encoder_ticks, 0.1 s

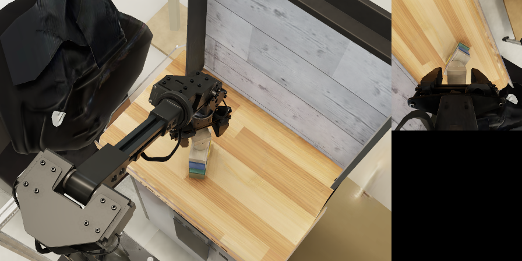R joints 4 2 31 1 57 -54, 271 14 119, 0 0 -100, -83 55 0, 48. Camera 11 -162 882, 31 22 -92, 58 -81 0
2092,2075,2399,2054,2694,1436,48

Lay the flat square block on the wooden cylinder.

2104,2044,2372,2048,2743,1446,52
